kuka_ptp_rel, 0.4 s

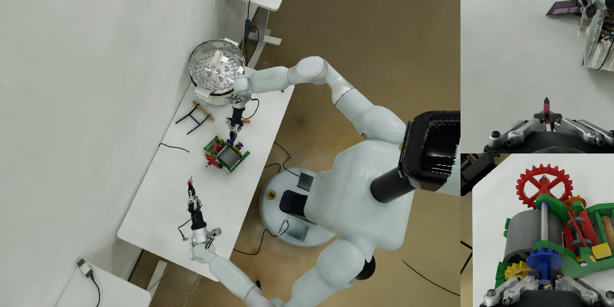R joints 13 54 -86 49 79 -13 -67, 518 -131 87, -12 79 -60, 78 -30 -55, 16. L joints 28 -36 26 -72 28 -46 -28, 596 177 289, 55 -82 17, -11 -27 -96, 7. Camera 390 213 1336, 9 -21 -97, -93 -37 0

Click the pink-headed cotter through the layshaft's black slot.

R: GRIP(0.0)
L: PTP_REL {A1 -7.19, A2 2.69, A3 3.97, A4 -4.29, A5 6.82, A6 1.70, A7 7.33}
L: GRIP(0.0)
